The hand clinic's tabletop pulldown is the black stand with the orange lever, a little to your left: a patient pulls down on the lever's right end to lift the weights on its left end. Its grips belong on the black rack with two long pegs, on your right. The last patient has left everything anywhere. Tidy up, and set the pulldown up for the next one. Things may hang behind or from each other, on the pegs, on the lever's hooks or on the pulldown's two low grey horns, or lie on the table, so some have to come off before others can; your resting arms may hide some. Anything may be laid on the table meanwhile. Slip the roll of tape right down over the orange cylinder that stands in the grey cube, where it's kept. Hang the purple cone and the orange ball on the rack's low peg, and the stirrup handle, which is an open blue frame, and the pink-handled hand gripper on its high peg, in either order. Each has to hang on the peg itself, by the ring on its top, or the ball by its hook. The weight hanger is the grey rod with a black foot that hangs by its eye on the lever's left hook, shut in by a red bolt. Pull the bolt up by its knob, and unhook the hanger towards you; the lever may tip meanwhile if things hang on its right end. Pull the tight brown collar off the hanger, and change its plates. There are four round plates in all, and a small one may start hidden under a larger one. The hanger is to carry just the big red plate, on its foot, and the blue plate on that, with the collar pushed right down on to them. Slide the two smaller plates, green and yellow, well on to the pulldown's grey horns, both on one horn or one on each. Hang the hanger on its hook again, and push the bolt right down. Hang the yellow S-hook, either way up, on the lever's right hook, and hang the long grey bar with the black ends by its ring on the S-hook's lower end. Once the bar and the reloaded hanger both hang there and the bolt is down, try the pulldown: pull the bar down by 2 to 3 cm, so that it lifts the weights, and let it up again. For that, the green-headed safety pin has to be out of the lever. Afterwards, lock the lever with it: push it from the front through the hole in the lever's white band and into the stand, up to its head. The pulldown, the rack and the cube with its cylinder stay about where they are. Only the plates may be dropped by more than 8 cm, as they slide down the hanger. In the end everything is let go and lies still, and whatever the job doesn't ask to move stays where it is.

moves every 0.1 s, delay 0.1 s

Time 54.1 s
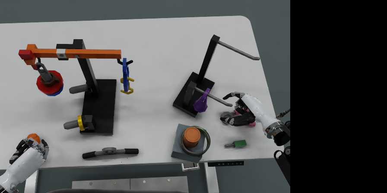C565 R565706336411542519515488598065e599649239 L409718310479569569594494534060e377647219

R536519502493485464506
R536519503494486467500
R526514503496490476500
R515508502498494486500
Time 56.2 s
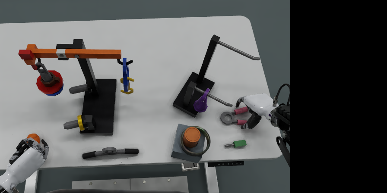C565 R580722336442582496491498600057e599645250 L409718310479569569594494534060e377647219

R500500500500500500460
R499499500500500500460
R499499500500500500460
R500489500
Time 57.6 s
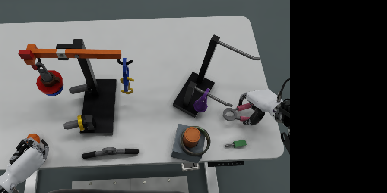C565 R580713336443582496491498600057e601640248 L409718310479569569594494534060e377647219

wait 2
R502488501503504509490
R503477503505507518490
R509465504507510527490
R509458505508513533490
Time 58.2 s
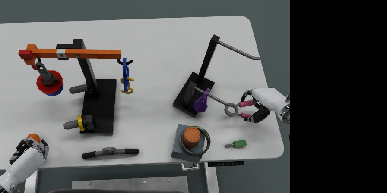C565 R580704337424564507501490600057e602640244 L409718310479569569594494534060e377647219

R512456505509514534490
R509456505509514535490
R508459505509514535490
R505462505509512536490
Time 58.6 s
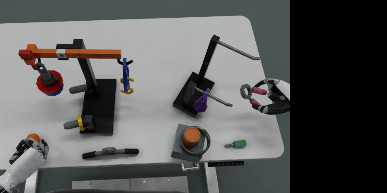C565 R583684340406517531528483594057e602642239 L409718310479569569594494534060e377647219

R502469507509511536490
R500473510510512537490
R495480514508509535490
R492487517507506533490
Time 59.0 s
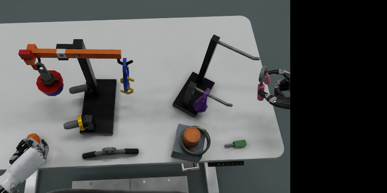C565 R584673344417465544550491586057e597653238 L409718310479569569594494534060e377647219

R491490518506503524490e473532515
R491495515504501516490e476525515
R497496509502501509490
R498499503501501503490
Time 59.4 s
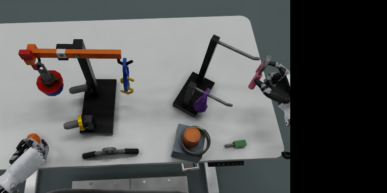C565 R581670349430443543553498585057e590662242 L409718310479569569594494534060e377647219

hold
hold
hold
hold
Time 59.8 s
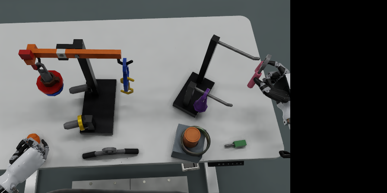C565 R581670350431442543554498584057e588663243 L409718310479569569594494534060e377647219

R492500505500499500490
R484500510501498500490
R478501513
R477502513
R476502513
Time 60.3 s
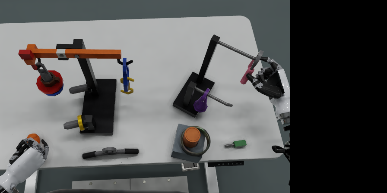C565 R574670355430442542553498585057e586664246 L409718310479569569594494534060e377647219

R476501513
R477500512e485510508
R479500511e485509508
R486498508
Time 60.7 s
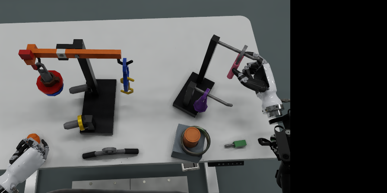C565 R566671359430442542552498585057e582667249 L409718310479569569594494534060e377647219

R489500507
R489501506
R489502505
R491502504
